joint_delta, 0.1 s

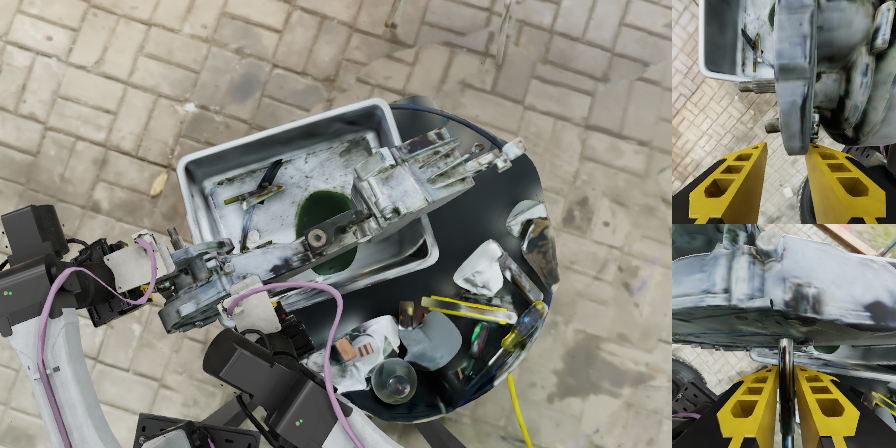R joints 66 107 101 -53 18 25, 236 154 223, 49 33 -81, 58 -81 2, 16. L joints 30 90 92 -90 20 86, 262 338 232, 20 -27 -94, -83 -56 -1, 37. Camera 241 48 1193, 14 2 -99, 15 -99 0

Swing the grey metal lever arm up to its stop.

R498509502496492509484 L471525545490533456499
